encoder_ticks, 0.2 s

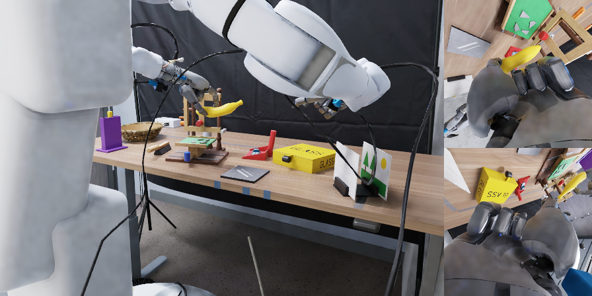R joints -101 -49 34 -107 15 21 26, 420 -328 228, 17 80 -57, -97 25 7, 50, tips -50 -136 237, -49 -196 237, -20 -146 137, 1 -147 132, 19 -153 122. L joints 68 27 44 -146 99 22 -52, 392 -25 196, 28 -19 -94, 95 -6 29, 30, tips -34 151 232, -35 191 234, -8 146 136, 12 148 131, 31 154 121. Camera -554 -615 336, 85 48 -23, 50 -87 1
900,1493,2436,826,2218,2290,2343,50,-50,-136,237,-49,-196,237,-20,-146,137,1,-147,132,19,-153,122,2822,2352,2543,381,3174,2298,1453,30,-34,151,232,-35,191,234,-8,146,136,12,148,131,31,154,121

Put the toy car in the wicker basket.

916,1523,2379,805,2144,2314,2271,50,-50,-136,238,-49,-197,237,-20,-146,137,1,-147,132,19,-153,122,2849,2390,2491,338,3138,2316,1470,0,-34,151,232,-35,191,234,-8,146,136,12,148,131,31,154,121
